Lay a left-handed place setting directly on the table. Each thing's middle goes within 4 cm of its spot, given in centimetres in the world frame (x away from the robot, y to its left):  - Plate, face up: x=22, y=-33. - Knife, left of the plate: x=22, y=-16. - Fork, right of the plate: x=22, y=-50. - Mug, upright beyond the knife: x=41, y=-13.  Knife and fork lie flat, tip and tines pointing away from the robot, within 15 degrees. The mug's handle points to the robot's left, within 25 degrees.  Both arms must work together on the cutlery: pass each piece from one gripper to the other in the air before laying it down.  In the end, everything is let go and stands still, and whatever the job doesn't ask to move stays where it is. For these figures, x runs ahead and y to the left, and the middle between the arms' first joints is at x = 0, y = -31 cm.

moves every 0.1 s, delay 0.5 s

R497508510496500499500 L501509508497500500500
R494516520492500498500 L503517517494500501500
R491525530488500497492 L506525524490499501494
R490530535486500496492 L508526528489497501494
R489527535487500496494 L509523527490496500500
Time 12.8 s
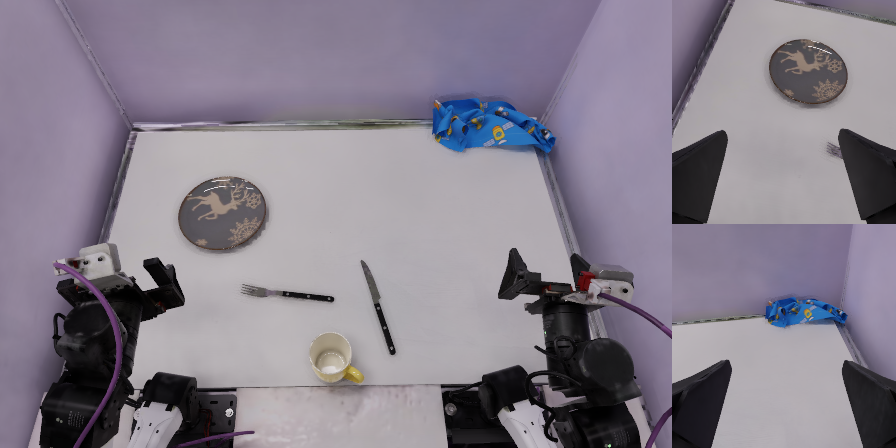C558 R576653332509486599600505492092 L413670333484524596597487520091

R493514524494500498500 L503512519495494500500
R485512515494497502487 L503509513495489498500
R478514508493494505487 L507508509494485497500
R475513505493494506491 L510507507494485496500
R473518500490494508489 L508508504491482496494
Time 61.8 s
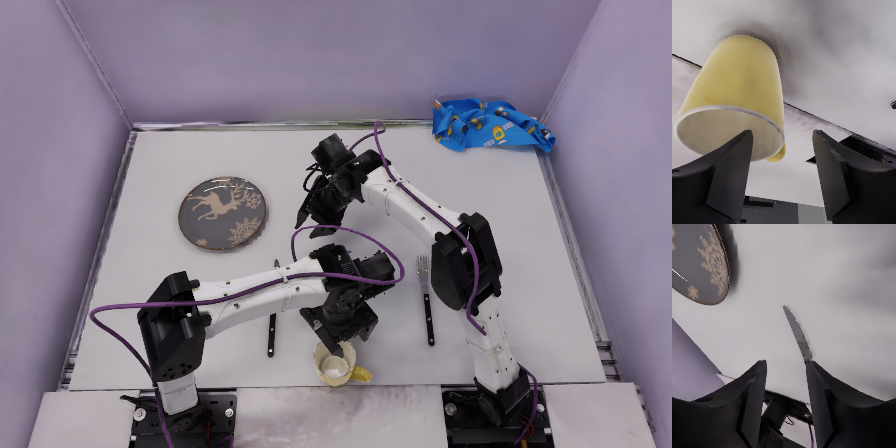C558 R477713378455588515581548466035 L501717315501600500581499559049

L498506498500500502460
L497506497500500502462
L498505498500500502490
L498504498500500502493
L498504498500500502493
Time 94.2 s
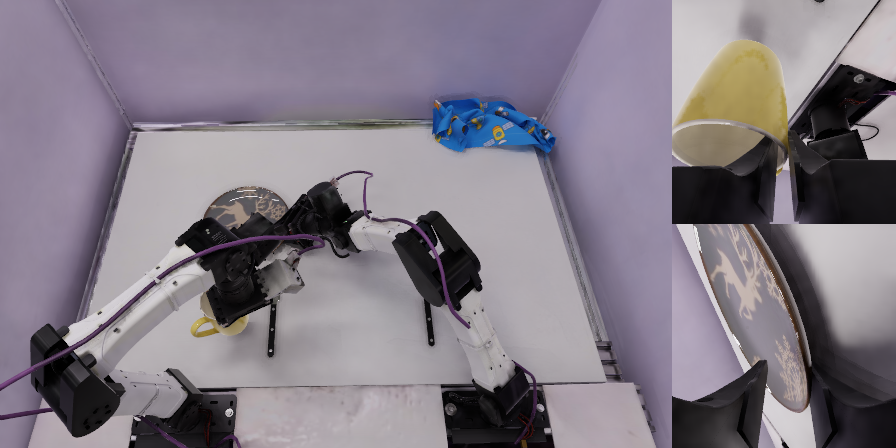C558 R458736389430559539552581471022 L445703322500600498544498410007

R503501495
R502501495
R502493495
R502485495
R502477495
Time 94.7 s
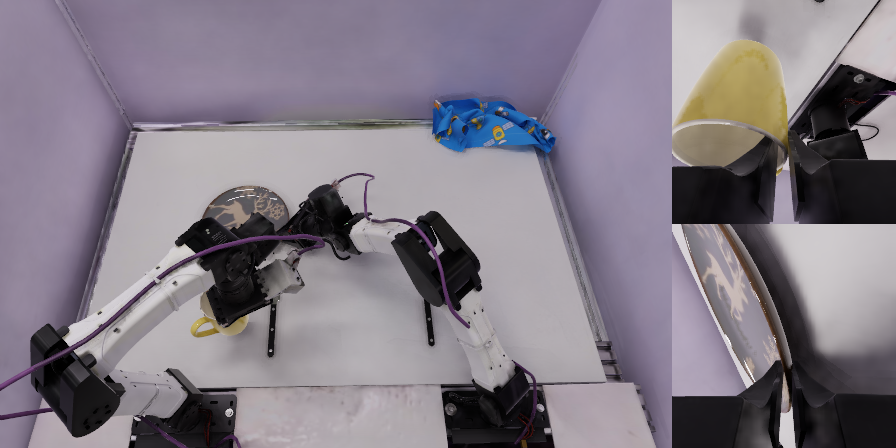C558 R459737389429559540551581472008 L445703322500600498544498410007

R501469494
R501462494
R500456496
R499452498
R497449500502498503494
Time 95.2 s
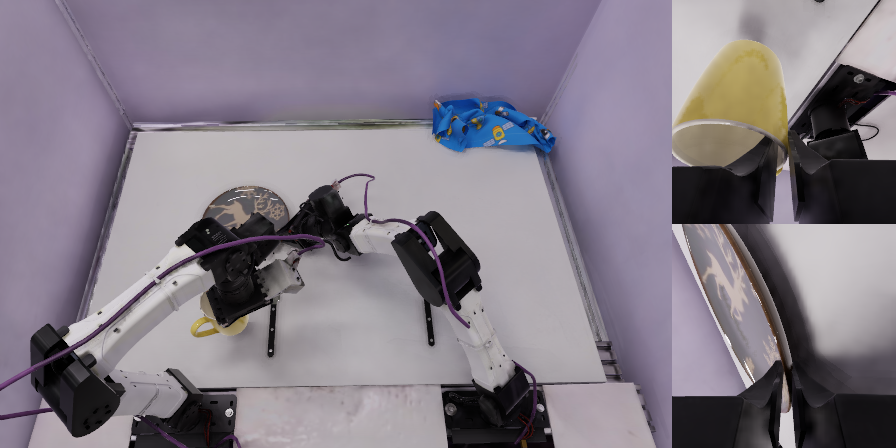C558 R459737389429558540551581472008 L445703322500600498544498410007

R495451501503498505494
R494454502504498506494
R493457503505498507494
R493458503506498507494
R493458504506498507494
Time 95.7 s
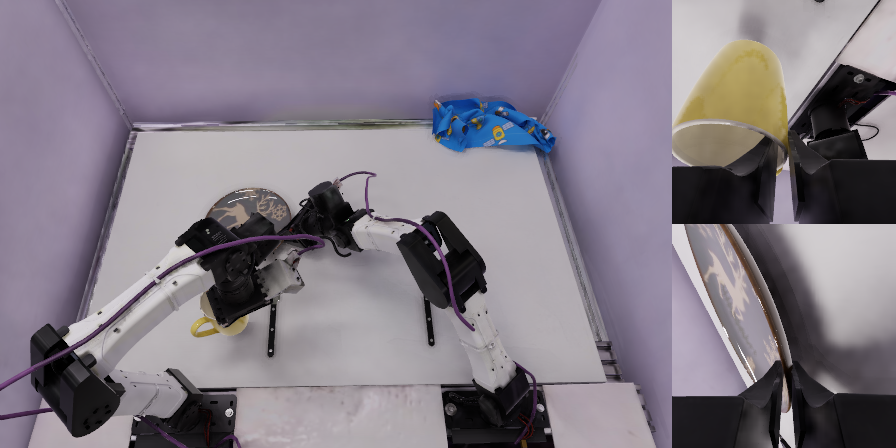C558 R461734387432563537555577468007 L445703322500600498544498410007

R493458504506498507494
R493460504506498507494
R491463506506498508494
R490467507506499508494
R490474507505499508495
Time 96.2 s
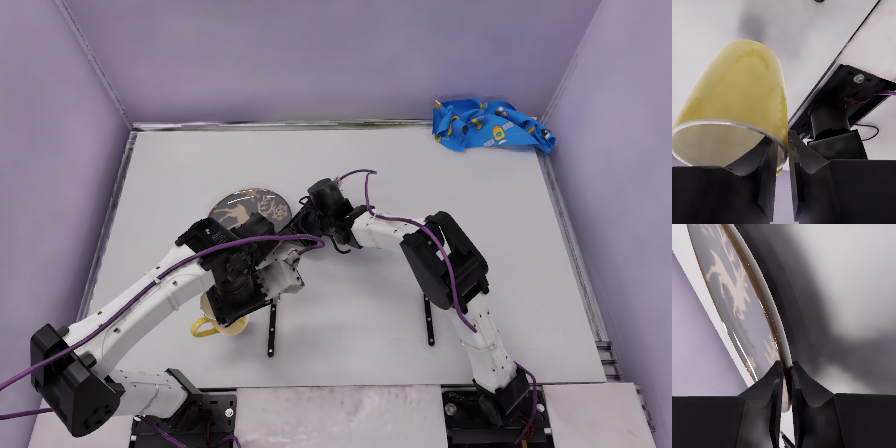C558 R461733387433565537556576467007 L445703322500600498544498410007

R490476507505499508495
R490477507505499507495
R491479506505499507495
R493482506505500506495
R494485505504500505495
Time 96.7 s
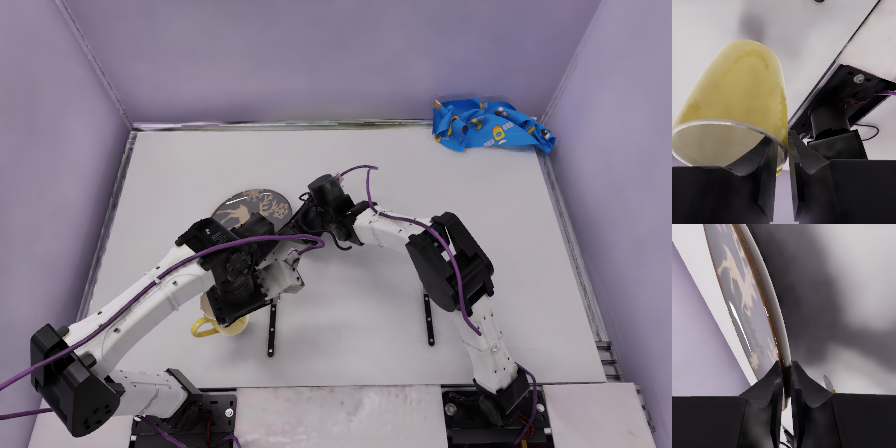C558 R462729386434565536557576468007 L445703322500600498544498410007

R495487504503500505495
R496491502502500504495
R497494501
hold
R501502500
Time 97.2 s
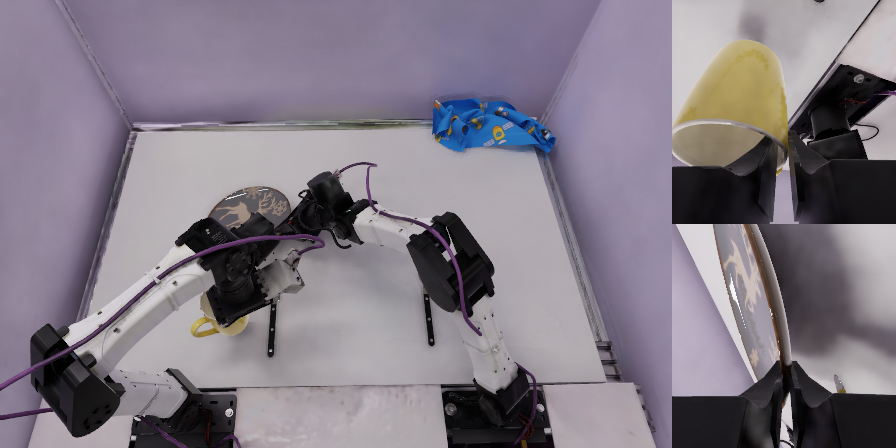C558 R460726387431562538555578470006 L445703322500600498544498410007

R501504499
R501504499
R501504499
R502504499
R502504499
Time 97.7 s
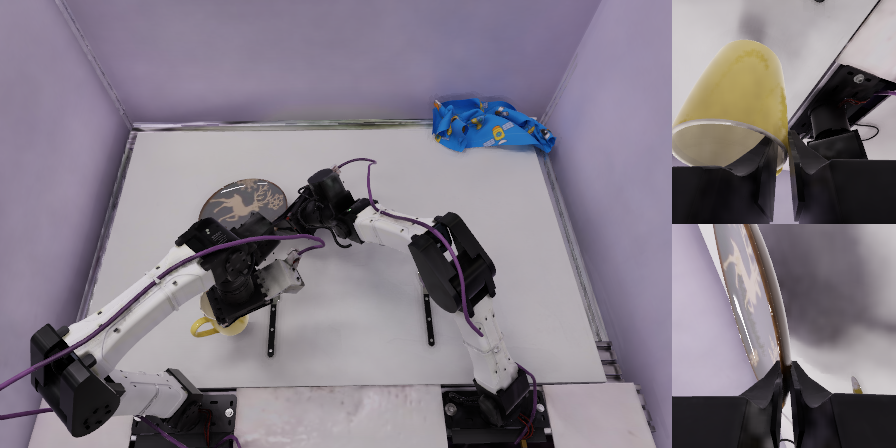C558 R459723388429558539551581472006 L445703322500600498544498410007

R502504499
R501504499
R511501493500496499495
R520497488500492499495
R532494480500487499495
R539490477500483499495
R533493479500485498495
R533499475500482498495
R534507468499480497495
R530515466496481496495
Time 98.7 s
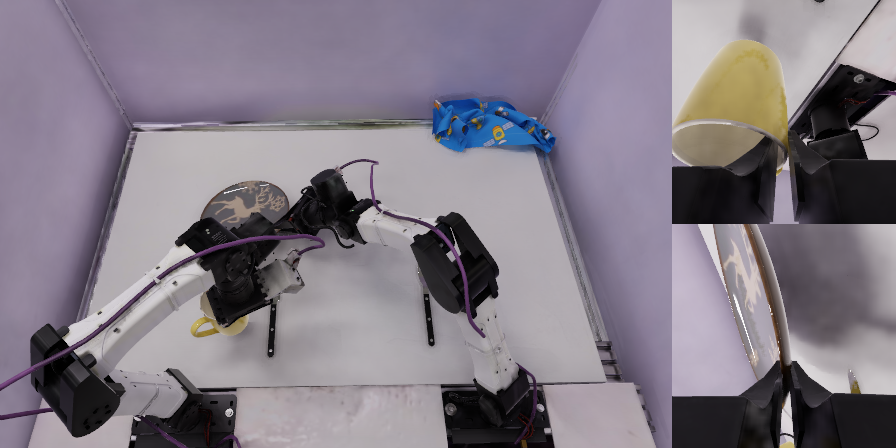C558 R462722386427558536552581473006 L445703322500600498544498410007

R535519464495480496495
R538519463495479496495
R534518464495481497495
R537518462494480497495
R538517459493478498495
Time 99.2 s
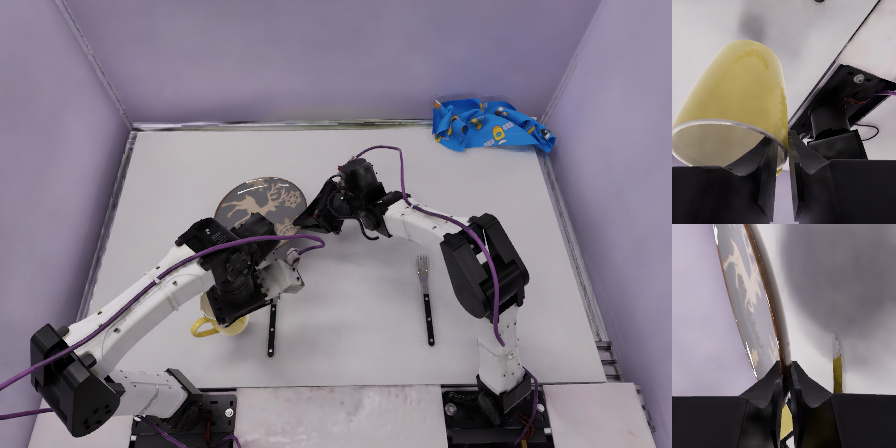C558 R475714382421555527553583485006 L445703322500600498544498410007

R533518459492479498495
R537520455491478498495
R540522451490477498495
R535521451488479498495
R538521448487478499495
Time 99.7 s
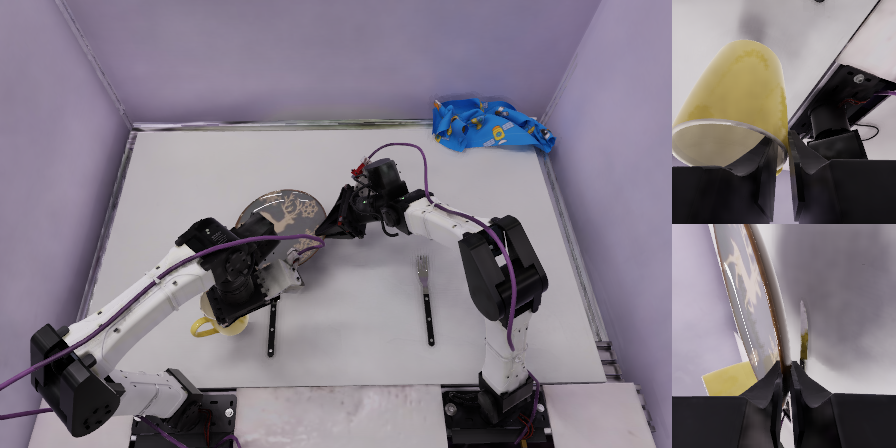C558 R486715377419556517557582497006 L445703322500600498544498410007

R540520446486477499495
R535518446485479500495
R537517444483478501495 L501501507500503500494
R538516442482477502495 L501502516500507500494
R533513444481479503495 L502502518500508500494
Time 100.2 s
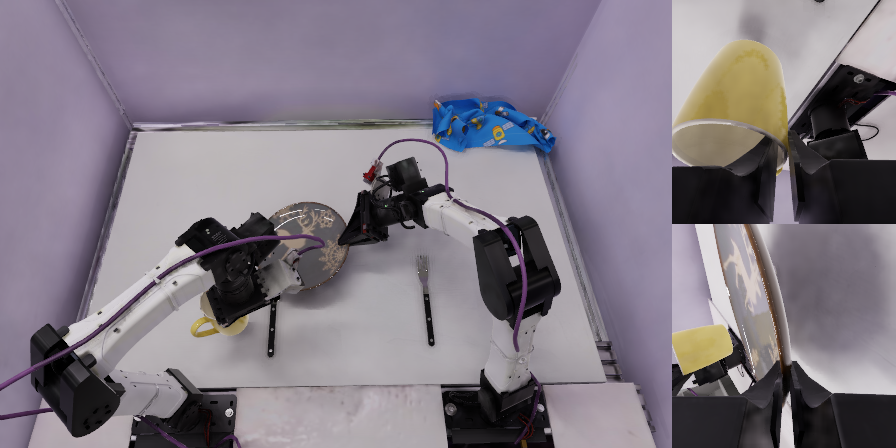C558 R499718373420559506560580511006 L445703322500600498544498410007

R529516446479482504495 L504504531500514500494
R525521448478483504495 L507504541501519499494
R518521450476486505495 L507504541501519499494
R512525453474490504495 L508505545502521498494
R506526456473493504495 L508505546502523498494
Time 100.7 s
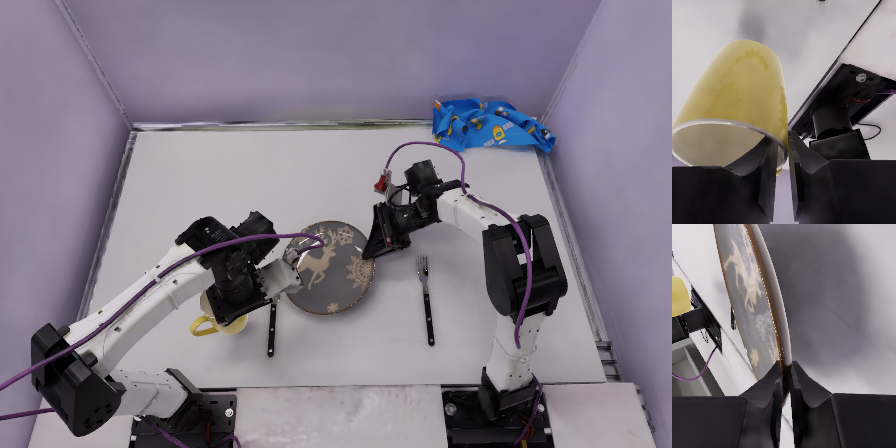C558 R512723365424564494561575527006 L444703324500600497542498409007

R504526459474495503495 L507504543502522499494
R505529459474496502495 L507504547502523499494
R506530460474497500495 L507505548501524499494
R507530460475497499495 L506504544501522499494
R508532460475498498495 L506505546502523499494
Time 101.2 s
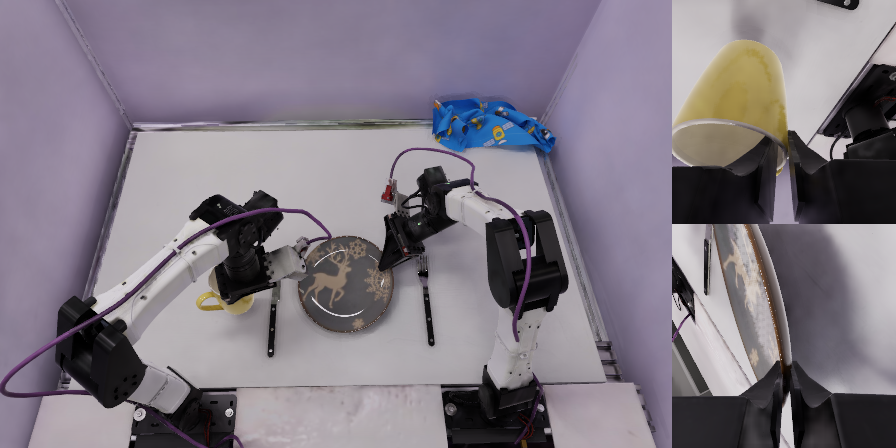C558 R518727362424564486556574537006 L445705337499600496525496403007

R508535459475498497495 L506505545501524499494
R509535460475497496495 L505504542502522499494
R510534460475497495495 L505505545501523499494
R511533460476497494495 L504505543501523500494
R511531460476497494495 L505504541501522500494
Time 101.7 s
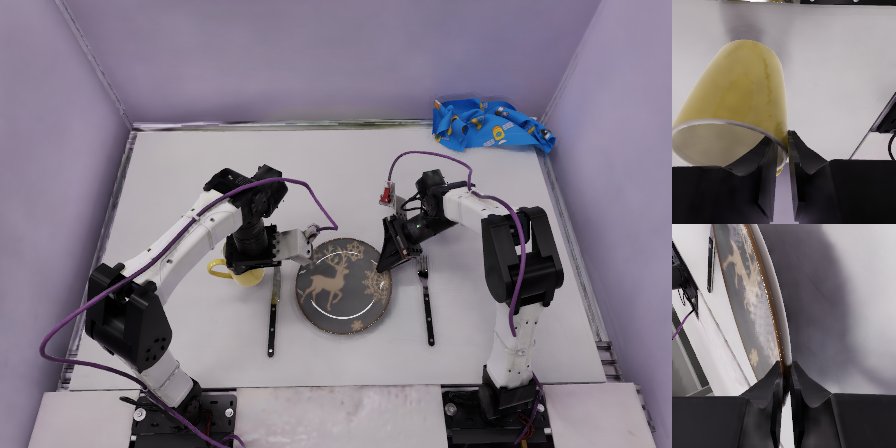C558 R517728362421560484552578536006 L447707353499600496503496400007

R512531460477497493495 L504504537500521500494
R512531460477497493495 L502503530500519501494
R512531460477497493495 L501502526499516501494
R512529462477497493495 L500502521499514501494
R511524466480497493495 L500502517499512501494
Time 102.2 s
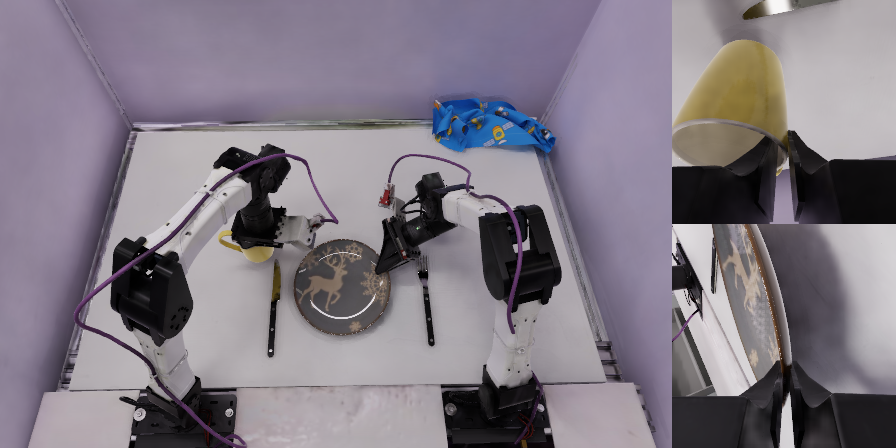C558 R516729362420557483549579535006 L450709369500600498479498402007

R510515473484498493494 L499502511499509501494
R508507479489498495494 L499502509499508501494
R507502486493498495494 L500501510500507501494
R505501491495499496495 L500501512500507501494
R504501494496499496495 L500502513500507501494
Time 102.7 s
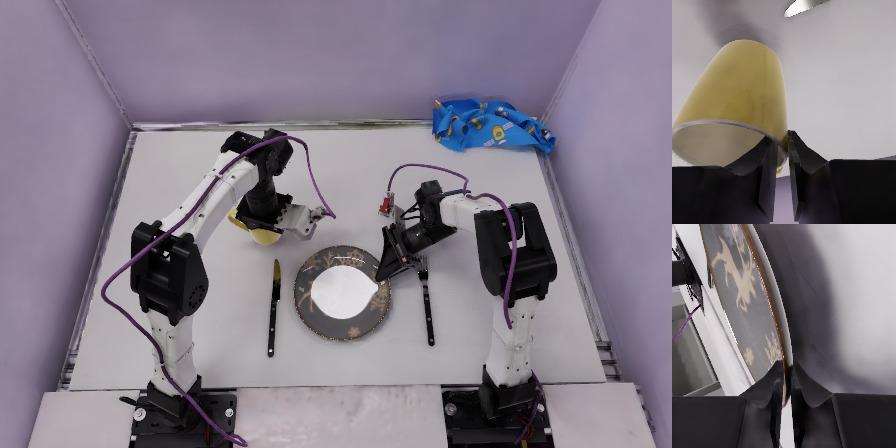C558 R517735357420556477550582528007 L451710379500600498463498407007

R503500497497500497495 L499502512500506501494
R502500498498501497495 L499502508500505501494
L499501505499504501494
L499501503500503500494
L499501503
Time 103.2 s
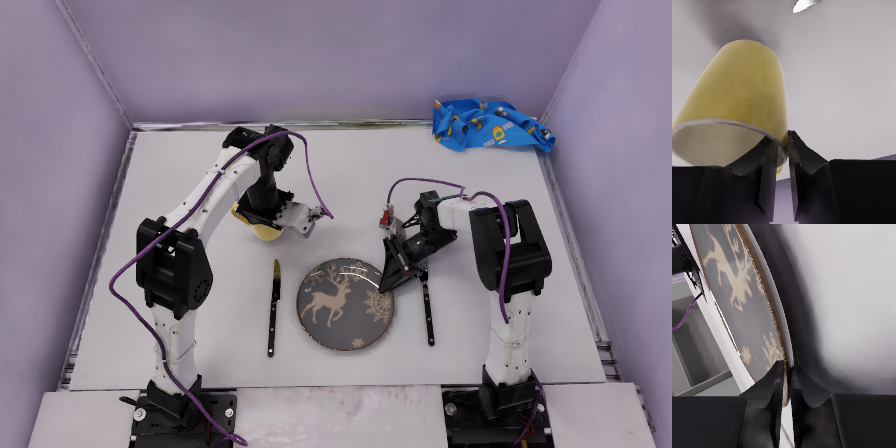C558 R519737352422556471551583522007 L451710382500600498457498410007

L499501503
L499501503
L500501502
L500501502
L501501502
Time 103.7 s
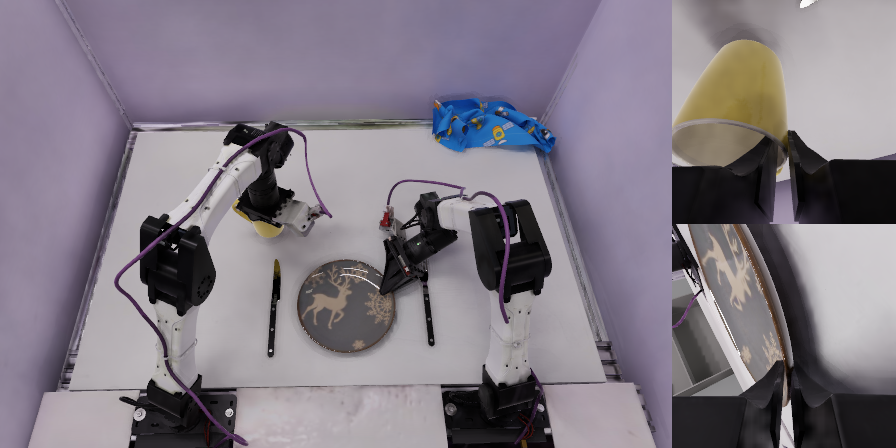C558 R519737352423556470552583522007 L451710383500600498455498411007

R500499502 L501501502
R500499502 L501501502
R500499502
hold
L501498501
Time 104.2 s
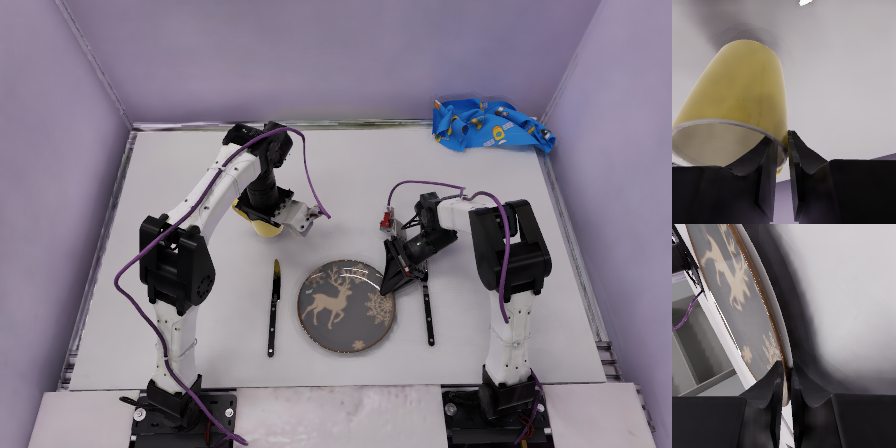C558 R519737352423556470553583520007 L451710384500600498453498412007

hold
hold
hold
hold
hold
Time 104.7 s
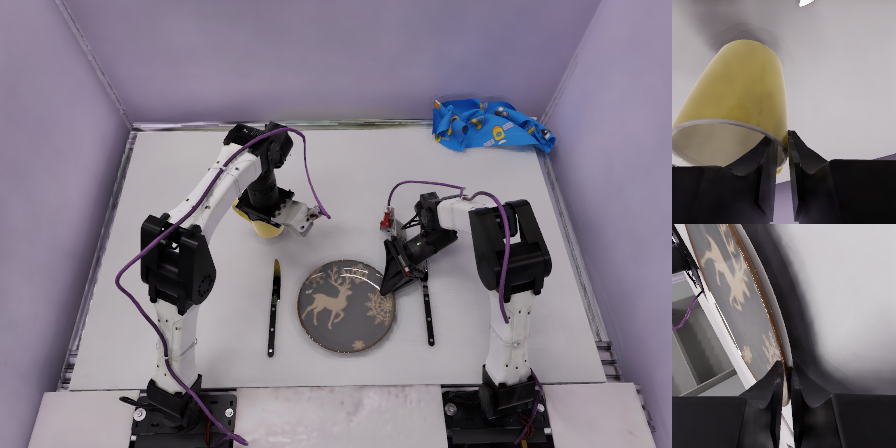C558 R519737352423557470553583520007 L451711384499600497453497412007

R499498501501500501521 L500506500
R499497501501500501521 L500513500
R498494500500500502518 L500517500
R498498500 L498521497
R503498501 L498519496
R509497504 L499518497
R513495506 L499516497
R517495508500499503500 L499515497
R517492508499499504500 L498511496
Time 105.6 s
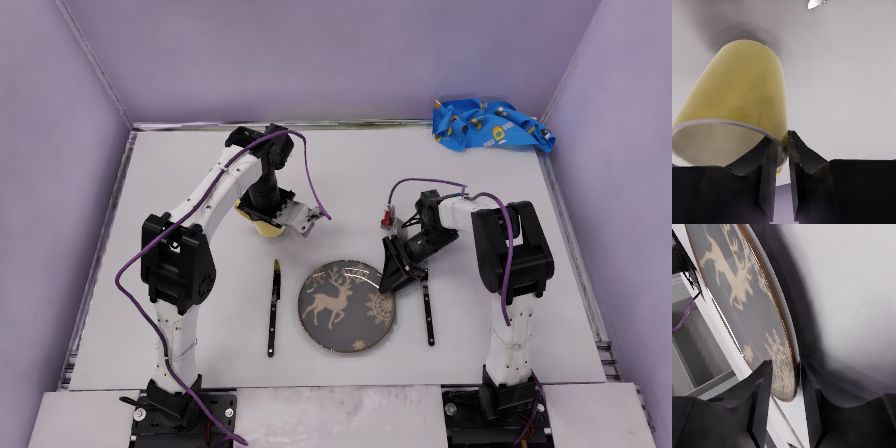C558 R520736352424559471555581520026 L451714385500600498453499412007

R515488506497499506500 L498508495
R511476503496499506500 L498506495499500501538
R509467500494499507500 L497505494498500501538
R513460498494499507537 L497505493498500501532
R518455498494500507537 L497505491497500501500
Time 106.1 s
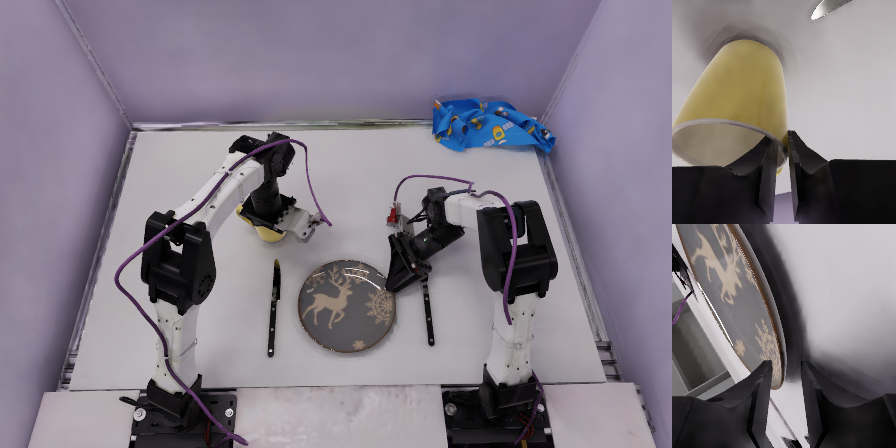C558 R525736355427562473558578523026 L452719385500600499453499412007

R514462496495500507526 L497504491497500501500
R513466495496500507531 L498489493
R511470494497500508529 L499474496
R506475496497500508520 L497459496500498499505
R502479498498501508500 L496448497501497499505
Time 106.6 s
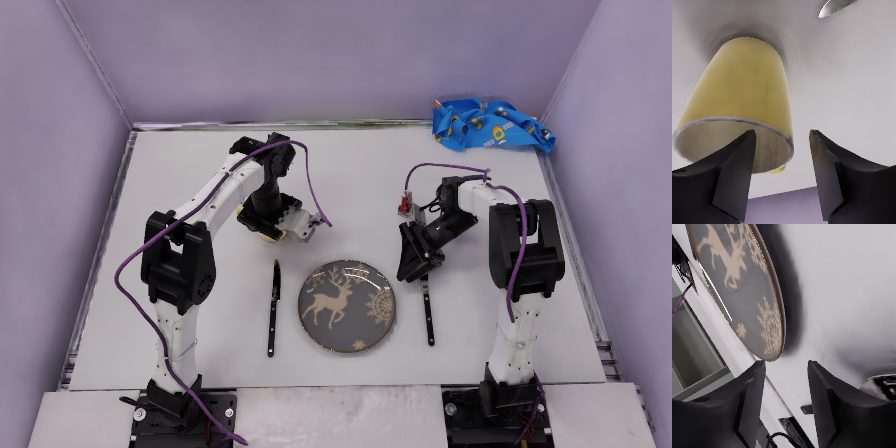C558 R532728357427563472558578524061 L451720386499600500453499412044

R497483499498501507500 L494452494500496499500
R493485499498501507500 L481460486499489497519
R493485500499501508500 L469470480499482495519
R492485501499502508500 L472479481498484495513
R492486502499502508500 L470483480498481493515
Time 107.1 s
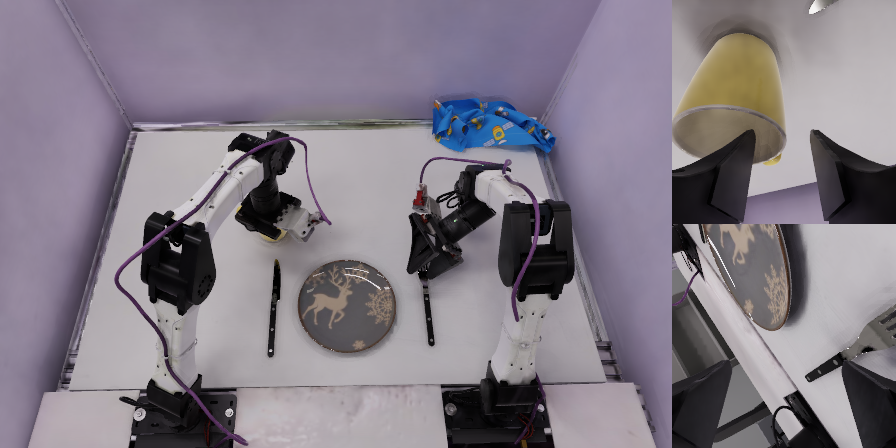C558 R539722356428562470558578522092 L451713386500600500453500412048

R492489502499502507500 L472488481498479492514
R493491502499502506500 L470496479496476491519
R495495502499502505500 L468497481496475492509
R497498501500502503500 L477497486497479492506
L485500488497483493500
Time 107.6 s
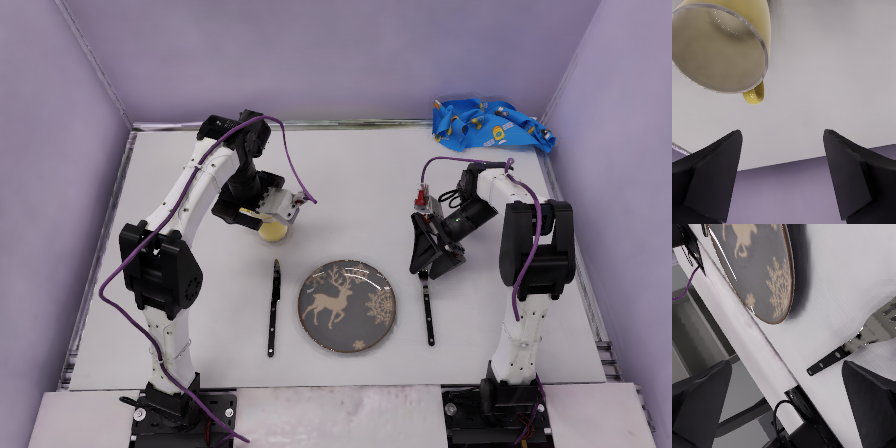C558 R539721356427561469557579522092 L441700384503600505467505406070

L490502489496486493500
R501502501 L492503490496488493500
R501503500 L493502491497489494500
R501503500 L495502491497490494500
R500503500 L499501493498493495500
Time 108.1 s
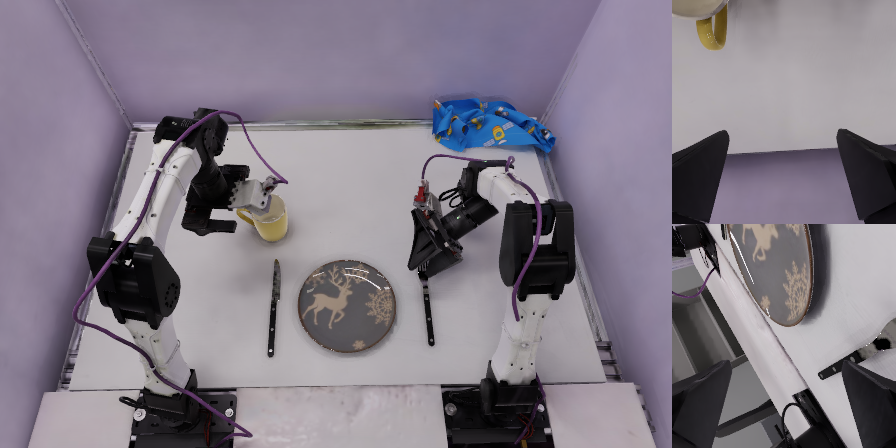C558 R537718356423557470553582521092 L428699378508600503493504400089

R500502499 L500500495498494495500
R501502499 L499501495498494495500
L498502494498493495500
L497502493497493495500
L500501494498494496500
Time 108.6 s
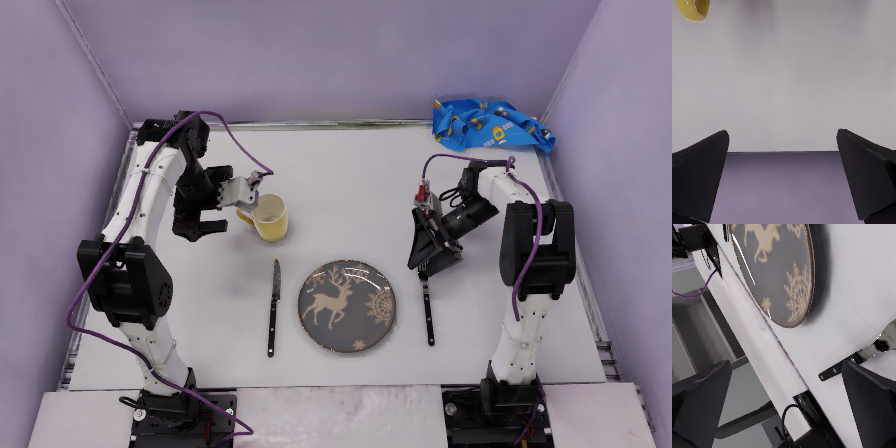C558 R537718357423557470552582521092 L423700376511599501505501400089

L503499497499496496500
L505499497499497496500
L506499497499498496500
L506499497499498496500
L505499497499498497500
